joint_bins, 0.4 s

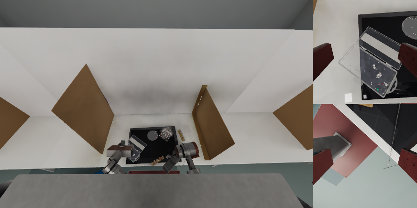R joints 91 -106 -103 -89 -15 93 -29, 238 -125 102, 1 1 -100, 67 -75 0, 84. L joints -62 -95 136 -110 50 63 -45, 366 217 151, 64 -1 -77, -2 -100 -1, 84. Torso joints 252. Base. Camera 63 -3 970, 66 -1 -75, -1 -100 1

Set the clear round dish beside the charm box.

128 128 128 128 128 128 128 255 128 128 128 128 128 128 128 255 128 144 127 128
